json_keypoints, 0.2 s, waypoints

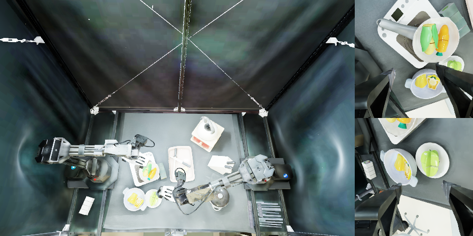R -138 93 141, 14 59 -80, -19 -77 -61, 58. L 16 234 188, 3 -2 -100, -37 -93 0, 58. Camera -248 43 1250, 45 -2 -89, 0 -100 3
{"right": {"points": [-154.4, 21.9, 236.1, -130.8, 122.7, 164.1, -145.5, 62.6, 117.1]}, "left": {"points": [11.7, 235.3, 307.6, 1.3, 197.4, 187.8, 30.1, 269.6, 187.6]}}

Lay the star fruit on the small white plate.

{"right": {"points": [-155.8, 21.0, 240.5, -133.4, 122.7, 169.1, -147.7, 62.0, 121.3]}, "left": {"points": [12.2, 235.1, 307.5, 1.4, 196.9, 187.7, 30.4, 269.9, 187.5]}}
